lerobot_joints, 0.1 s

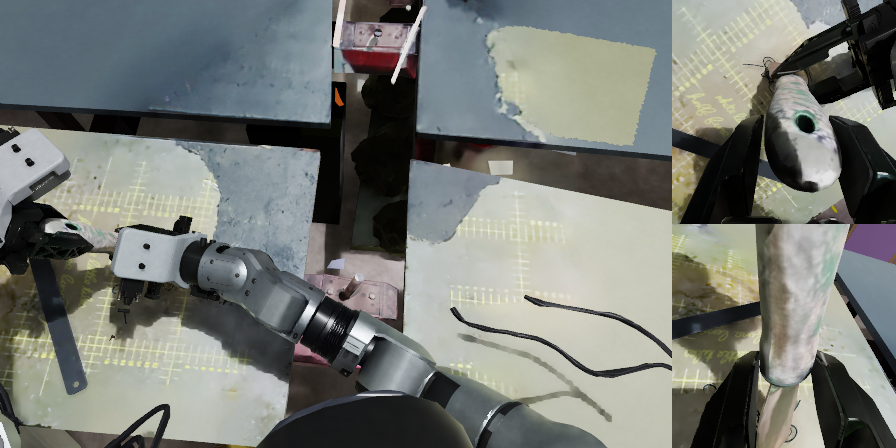R joints -72 19 20 42 -10 17 21, 362 211 104, 51 82 -26, 85 -44 27, 25. L joints -123 64 -107 49 -45 33 -89, 351 232 183, 15 -35 -92, -84 -53 6, 37. Camera 110 12 657, 36 -9 -93, -26 -97 0
{"right_j1.pos": -72.3, "right_j2.pos": 18.8, "right_j3.pos": 20.3, "right_j4.pos": 42.0, "right_j5.pos": -10.4, "right_j6.pos": 17.2, "right_j7.pos": 20.9, "right_grip.pos": 31, "left_j1.pos": -123.4, "left_j2.pos": 63.8, "left_j3.pos": -106.7, "left_j4.pos": 49.1, "left_j5.pos": -45.1, "left_j6.pos": 33.5, "left_j7.pos": -88.9, "left_grip.pos": 46}

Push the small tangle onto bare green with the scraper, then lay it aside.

{"right_j1.pos": -70.8, "right_j2.pos": 18.2, "right_j3.pos": 21.4, "right_j4.pos": 43.1, "right_j5.pos": -11.6, "right_j6.pos": 15.0, "right_j7.pos": 20.5, "right_grip.pos": 0, "left_j1.pos": -123.1, "left_j2.pos": 63.3, "left_j3.pos": -107.4, "left_j4.pos": 45.3, "left_j5.pos": -44.2, "left_j6.pos": 36.1, "left_j7.pos": -85.5, "left_grip.pos": 0}
